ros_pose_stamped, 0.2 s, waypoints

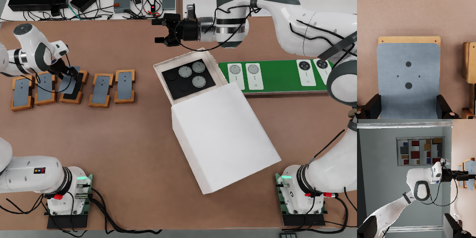R 524 109 400, -1 100 0, 0 0 -100, 89. L 518 591 83, 0 -1 -100, -13 -99 1, 73. Camera -76 3 1047, 35 2 -94, -1 -100 -2
right_pose: {position: {x: 0.5237, y: 0.1092, z: 0.4001}, orientation: {x: -0.706, y: -0.004, z: 0.006, w: 0.708}}
right_gripper: {position: 0.0889}
left_pose: {position: {x: 0.5181, y: 0.5907, z: 0.0829}, orientation: {x: 0.998, y: -0.063, z: 0.002, w: 0.004}}
left_gripper: {position: 0.0734}

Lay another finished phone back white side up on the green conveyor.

right_pose: {position: {x: 0.5237, y: 0.1091, z: 0.4000}, orientation: {x: -0.706, y: -0.004, z: 0.007, w: 0.709}}
right_gripper: {position: 0.0894}
left_pose: {position: {x: 0.5175, y: 0.5453, z: 0.1397}, orientation: {x: 0.995, y: -0.053, z: 0.000, w: 0.084}}
left_gripper: {position: 0.0625}
